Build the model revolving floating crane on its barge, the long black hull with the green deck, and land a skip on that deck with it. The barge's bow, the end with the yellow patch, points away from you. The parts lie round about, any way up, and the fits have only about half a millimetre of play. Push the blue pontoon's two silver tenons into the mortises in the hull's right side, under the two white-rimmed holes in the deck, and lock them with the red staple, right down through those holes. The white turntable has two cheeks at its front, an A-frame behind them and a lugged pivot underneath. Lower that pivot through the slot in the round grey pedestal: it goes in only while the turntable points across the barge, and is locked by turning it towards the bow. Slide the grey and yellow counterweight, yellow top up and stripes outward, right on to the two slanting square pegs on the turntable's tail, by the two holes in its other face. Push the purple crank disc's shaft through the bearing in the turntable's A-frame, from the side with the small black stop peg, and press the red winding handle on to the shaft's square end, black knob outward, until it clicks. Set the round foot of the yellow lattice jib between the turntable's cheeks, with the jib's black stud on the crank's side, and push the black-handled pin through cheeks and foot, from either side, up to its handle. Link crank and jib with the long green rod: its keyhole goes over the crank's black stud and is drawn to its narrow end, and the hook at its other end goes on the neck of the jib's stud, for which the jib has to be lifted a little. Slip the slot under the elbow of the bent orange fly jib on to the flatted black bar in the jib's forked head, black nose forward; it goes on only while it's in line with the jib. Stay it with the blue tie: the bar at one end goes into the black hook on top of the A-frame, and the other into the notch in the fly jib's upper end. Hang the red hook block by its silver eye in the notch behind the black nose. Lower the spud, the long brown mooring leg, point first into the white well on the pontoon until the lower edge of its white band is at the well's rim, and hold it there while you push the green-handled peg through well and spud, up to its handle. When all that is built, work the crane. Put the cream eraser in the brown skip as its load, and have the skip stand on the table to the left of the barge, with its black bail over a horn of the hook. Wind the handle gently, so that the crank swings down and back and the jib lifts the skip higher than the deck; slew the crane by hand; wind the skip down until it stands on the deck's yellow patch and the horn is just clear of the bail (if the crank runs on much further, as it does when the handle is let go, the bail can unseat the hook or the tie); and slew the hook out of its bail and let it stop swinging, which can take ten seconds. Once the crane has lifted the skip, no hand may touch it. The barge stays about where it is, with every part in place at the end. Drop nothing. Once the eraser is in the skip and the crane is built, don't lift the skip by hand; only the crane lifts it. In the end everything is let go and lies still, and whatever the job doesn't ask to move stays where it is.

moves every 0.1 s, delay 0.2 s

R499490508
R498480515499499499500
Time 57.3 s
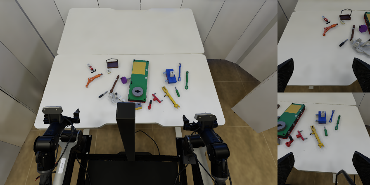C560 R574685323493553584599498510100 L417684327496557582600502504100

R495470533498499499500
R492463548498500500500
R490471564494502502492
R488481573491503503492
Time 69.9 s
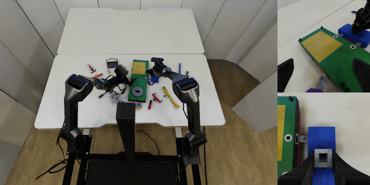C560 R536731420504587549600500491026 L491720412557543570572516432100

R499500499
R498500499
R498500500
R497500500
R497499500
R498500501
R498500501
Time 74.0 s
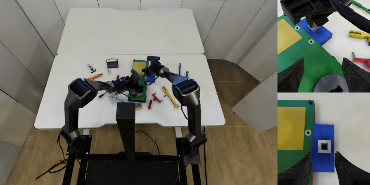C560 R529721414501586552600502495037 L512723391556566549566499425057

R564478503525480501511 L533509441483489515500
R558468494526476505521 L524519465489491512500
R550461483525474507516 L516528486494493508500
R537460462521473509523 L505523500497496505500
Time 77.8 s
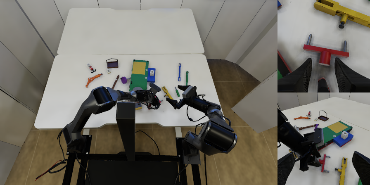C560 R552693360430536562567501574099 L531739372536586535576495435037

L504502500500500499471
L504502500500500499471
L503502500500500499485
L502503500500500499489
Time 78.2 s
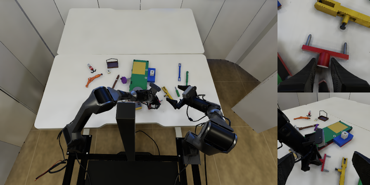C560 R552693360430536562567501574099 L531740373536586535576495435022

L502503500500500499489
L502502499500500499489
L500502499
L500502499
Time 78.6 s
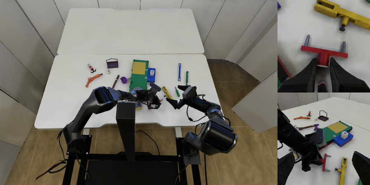C560 R552693360430536562567501574099 L532740373537586536576494435020

L499502499
L499502499
L499502499
L499502499
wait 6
R505496510502504499500 L499488500
R511493519503508499500 L499475500
R520489532504516499500 L495463507502499493490
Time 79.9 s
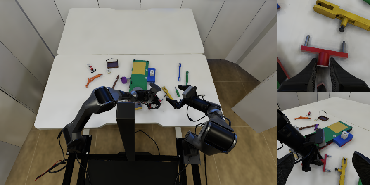C560 R552693360430536562567501574099 L532740373538585536576494435020

R528486542505522500500 L493451515504497486490
R536484549503529502500 L492443522506496476490
R541483552501533505500 L490440528506495470490
R543483551499535508485 L491437525506497465490
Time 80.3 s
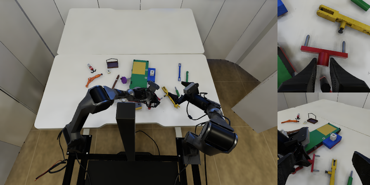C560 R559690370444533576580498560099 L529731375544582537576487437020

R543483549497536512485 L492433522506498462490
R539482545495536515478 L495427519505500460490
R534480542494535518485 L496423518505502460490
R525477537492533521478 L497420522506503462490
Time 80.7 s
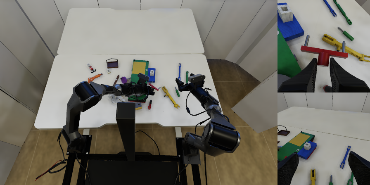C560 R570685383469529590595504531081 L525718382566563542572465440020

R517474533490531523484 L498419527506503464490
R501473525485525525478 L497425533506503469490
R488474518481519526485 L497429537506503472490
R487485509484511519493 L499449526505502481490
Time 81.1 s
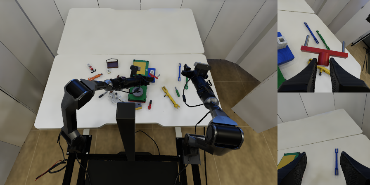C560 R577675395496532595596526495052 L524698390585532541552441438020

R471489499481501518485 L497464517503503487490
R456488493477494519485 L495471513502503489490
R441484485475484519490 L497476509502503492490
R433483479476477518500 L498479506503501494490
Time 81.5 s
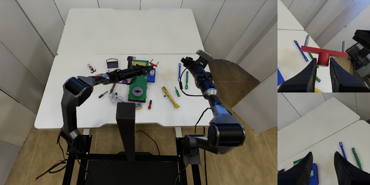C560 R572668397499547588586545477031 L523686398591514540538433437020

R433486477480472515500 L499483504504500496490
R434488478484470514500 L501485502504500497490
R441498488489473511500 L500486502504500498490
R445506497492477509500 L500486503503500498490
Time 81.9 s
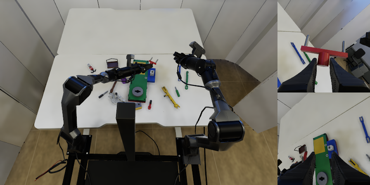C560 R554661392470563572580557484025 L522683400592510539534430437020

R457514507495486505500 L500487503503500498490
R468518513497492503500 L500490502503500498490
R481512511499496502500 L500493500
R489504508 L500496500
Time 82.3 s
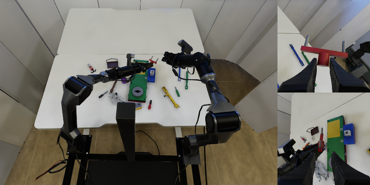C560 R538664392450565558577563495025 L523681400592508539533431436020

R493499504 L499497501
R494498502 L499498501
R495499502 L500498500
R495499502
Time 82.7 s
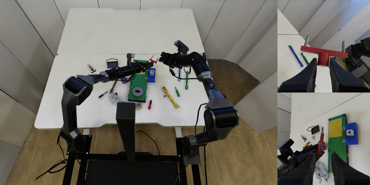C560 R536667394449565557577564496025 L523681400592507538533431435020

R496498502
R497498501
R499498500
R499499500
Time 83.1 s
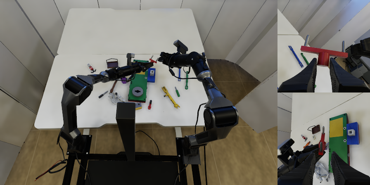C560 R535667395448564556576564497025 L523681400592507539533431435020

hold
hold
hold
hold
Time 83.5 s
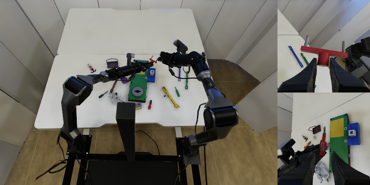C560 R534666395448564557576565497025 L523680400592507539533431435020

R496506504499502499500
R493510508498503499500
R494510509498504499500
R496509509498504498500
R497507508499504498500
R497506508499503498500
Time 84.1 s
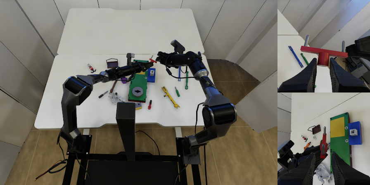C560 R532669396449565556576565494025 L523680400592507539533431435020

R497505507499503499500
R499504505
R499504505500503499500
R499504506500503499500
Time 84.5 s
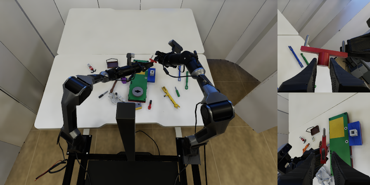C560 R530671399451567556576564491025 L523680400592507539533431435020

R498504506
R500503504
R501501502
R502500501500501499475
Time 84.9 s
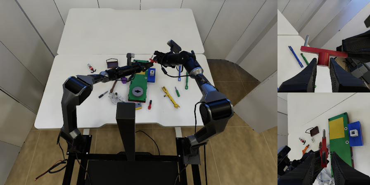C560 R529672400452567557576564489025 L523680400592507539533431435020

R502500501500501499475
R503500501500501499489
R502501501500501499495
R502500501500501499495
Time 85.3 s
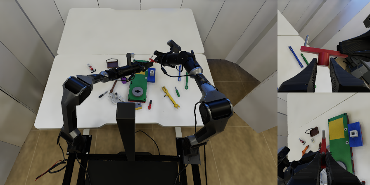C560 R529672400452567557577563489005 L523680400592507539533432435020

R502500500500501499495
hold
hold
hold
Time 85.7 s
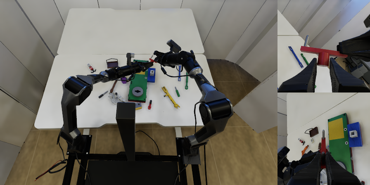C560 R529672400453567557577563489005 L523680400592507539533432435020

hold
L500500500499500500514
L500500500500500500512
L494499497500500500508
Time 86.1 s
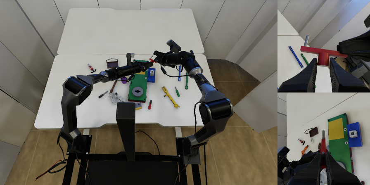C560 R529672400453567557577563489005 L523680400592507539532432435021

L490499495
L489500493
L489503494
L490504494
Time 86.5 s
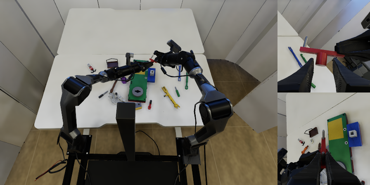C560 R529672400454568557577563488005 L521679400592506539532432435030

L491504493
L492504493
L492504493
L493504493
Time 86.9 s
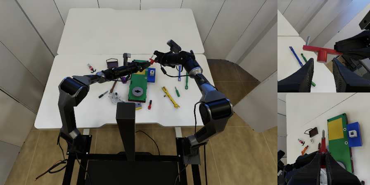C560 R529672400454568557577563488005 L518678399592506540532431435030

L495504494
L498504495
L499504496
L500504497
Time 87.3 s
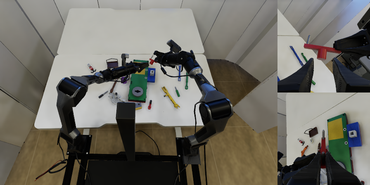C560 R529672400454568557577562489005 L516678398592505539532431435030

L500505497
L500505497
L499504497
L500503498
hold
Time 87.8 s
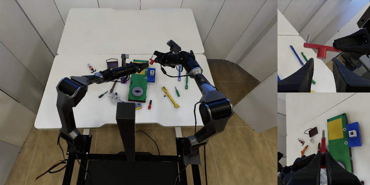C560 R529672400454568557577562489005 L516679397592506539532431435030

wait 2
R501502502498503502495
R503503503495506503495
R505506505492511506495
R507509507489516509495
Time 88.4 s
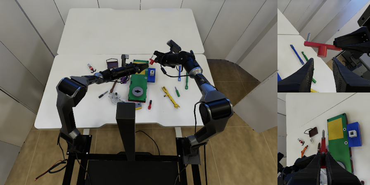C560 R529672400454568557577563488005 L515679397592506539532432435030

R510513510486520511495
R512517512483524512495
R514520514481526512495 L500497507497496499500
R515522515480528512495 L500494515494492497500
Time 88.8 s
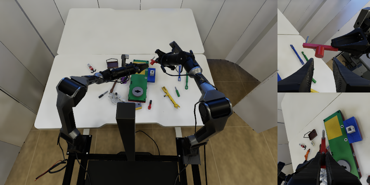C560 R532676402458571557565567465005 L515679397592506539532432435030

R515524515479528512495 L501492523489487494500
R515526514478528512495 L503489528485483492500
R513524513479528511495 L504489530479480489500
R511523512480527511495 L504491532475478487500
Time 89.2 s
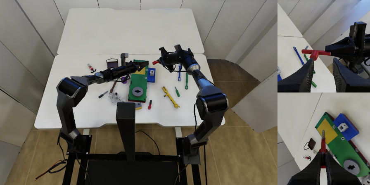C560 R535682406464576554543565437005 L515678401588506546536427442030

R508519511483524510495 L501494530471477485500
R507516509485522508495 L498498529469477485500
R506513507489517506495 L495504524467479486500
R506511505491514505495 L494508519466480487500
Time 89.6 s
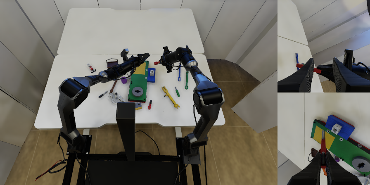C560 R538688410469582548515554417005 L516674411576509565536411471030

R504507503494508503495 L496516511464484487505
R503505501496505502495 L499521504463487487505
R502503500497502500495 L505526496462492487500
R502503500497502500495 L510529490462495487500
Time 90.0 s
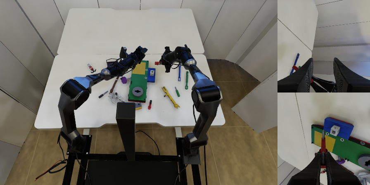C560 R539691411472584546502549413005 L513675417562525575524404513034

R502503500497502500495 L518531483462499486500
R502503500497501500495 L524532479464502485500
R501503499 L529530480468504486500
R501501500 L532528482472504488500
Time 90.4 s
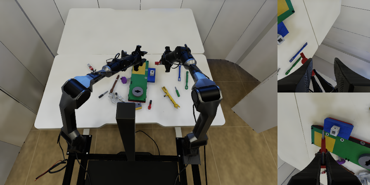C560 R539691411472585545500547412005 L516683413562546563506417555035

L531526495482503492500
L530525505490502496500
L523518505495501498500
L515511500496501499500
